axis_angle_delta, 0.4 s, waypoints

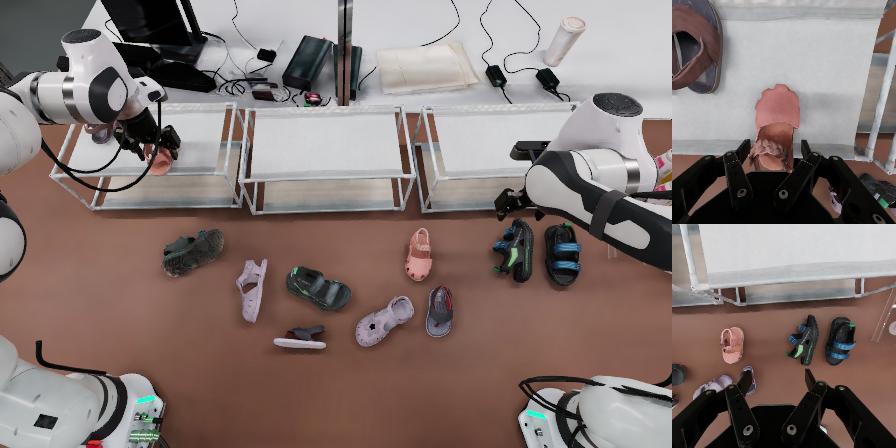R 426 -412 249, -1 0 -100, 3 -100 0, 85. L 605 510 213, -4 0 -100, 7 -100 0, 80. Camera 6 6 1012, 46 2 -89, 3 -100 0

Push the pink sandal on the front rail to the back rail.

right position: 0.0 0.0 0.0; gripper: 8.5
left position: -1.6 0.0 0.4; rotation: 0.04 -0.98 -0.21 2.2; gripper: 8.0
